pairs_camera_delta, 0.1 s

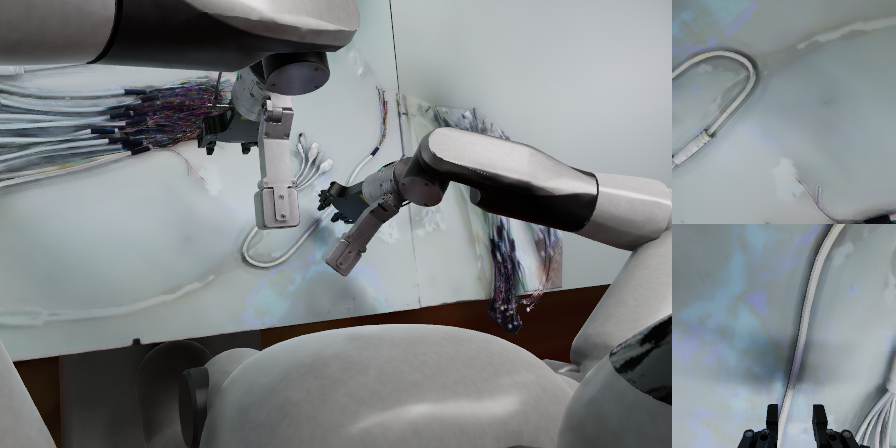R -8 -24 777, -53 19 83, -72 -61 -33, 26. L -152 -112 611, -44 23 87, -88 9 -47, 44. Camera 701, 51 -15 -85

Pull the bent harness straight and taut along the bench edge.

R: position x=+20 y=-21 z=+9 rotation rx=-0.7 ry=+0.3 rz=+2.0 grip=+1 | L: position x=+11 y=+8 z=+15 rotation rx=-3.1 ry=+0.5 rz=+5.0 grip=-1
